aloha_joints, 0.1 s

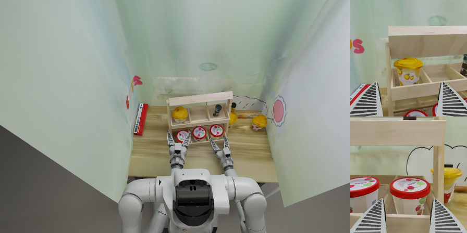R joints -106 -13 -1 -96 10 19 3, 472 -237 72, 97 13 -20, 13 -99 1, 94. L joints 119 6 36 -144 19 19 22, 416 42 289, 98 -7 -20, -7 -100 -1, 119. Camera -186 43 1434, 53 2 -85, -1 -100 -3
[2.074, 0.110, 0.625, -2.514, 0.330, 0.335, 0.385, 0.99, -1.848, -0.223, -0.021, -1.671, 0.167, 0.329, 0.058, 0.78]

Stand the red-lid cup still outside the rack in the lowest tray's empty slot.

[2.074, 0.110, 0.625, -2.514, 0.330, 0.335, 0.385, 1.00, -2.010, -0.230, 0.010, -1.764, 0.185, 0.395, 0.061, 1.00]
